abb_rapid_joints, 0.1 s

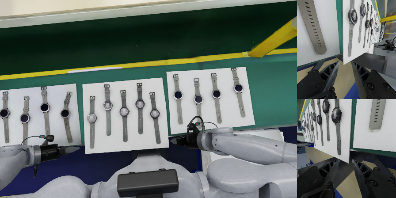R joints -70 -2 1 -131 105 14 -5, 101 -127 48, 2 63 -78, -1 -78 -63, 32. L joints 32 5 35 -89 -85 22 -55, 105 337 40, 0 -75 -66, -1 -66 75, 32. Camera 159 -9 990, 16 -2 -99, -10 -100 0
T_ROB_R: MoveAbsJ [-70.0,-1.7,0.7,-130.7,105.0,14.0,-5.3], vmax, fine, tool0;
T_ROB_R: g_MoveTo 31.5;
T_ROB_L: MoveAbsJ [31.8,4.7,35.1,-88.5,-85.0,22.1,-55.0], vmax, fine, tool0;
T_ROB_L: g_MoveTo 32.1;

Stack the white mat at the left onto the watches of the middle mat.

T_ROB_R: MoveAbsJ [-70.6,-3.0,0.2,-129.4,104.4,13.3,-4.9], vmax, fine, tool0;
T_ROB_R: g_MoveTo 32.7;
T_ROB_L: MoveAbsJ [32.3,3.9,35.8,-87.6,-85.3,21.3,-55.3], vmax, fine, tool0;
T_ROB_L: g_MoveTo 32.7;
